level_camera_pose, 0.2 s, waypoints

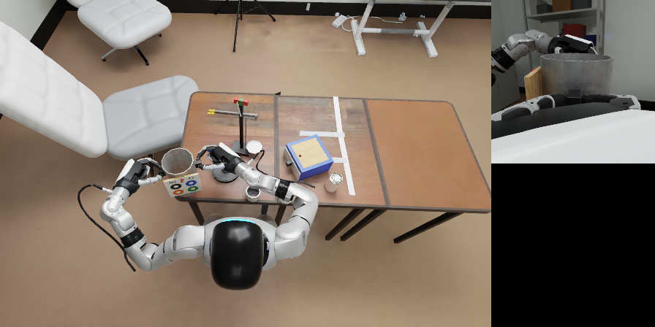R -167 860 482, -95 -5 -32, -32 3 95, 16, tips -19 121 166, -20 148 171, -20 111 95, -39 113 88, -57 125 83. L -300 860 446, 88 40 26, -30 3 95, 16, tips 5 121 167, 5 149 170, 13 112 98, 34 115 95, 53 125 92. Camera 1067, 0 87 49, 100 0 0
R458715370405495468468503595016t500500500i500500500m500500500r500500500l500500500 L425715361588540526470503595016t500500500i500500500m500500500r500500500l500500500

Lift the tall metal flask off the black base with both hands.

R459719371405493469469499595000 L424720362587540529469498595000i500499500
